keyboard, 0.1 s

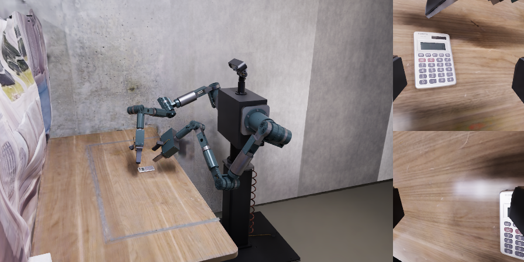R -309 785 1694, -2 86 -51, -19 50 85, 80. L -228 780 1766, -75 65 13, -14 -35 93, 79. Base. Camera 867, 0 34 94, 100 0 0

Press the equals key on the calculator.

R> a1
